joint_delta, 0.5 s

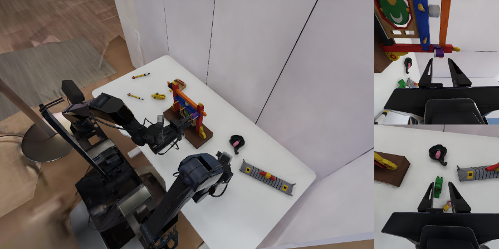R joints -3 124 -16 -75 17 -8, 390 -306 74, 82 23 -52, 25 -97 -3, 36. L joints -67 144 -84 -62 69 -90, 359 -99 210, 100 3 0, 0 2 100, 39. Camera 30 -471 900, 37 43 -82, 76 -65 0

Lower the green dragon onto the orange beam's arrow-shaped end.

R561548513449382568501 L500500500500500500501
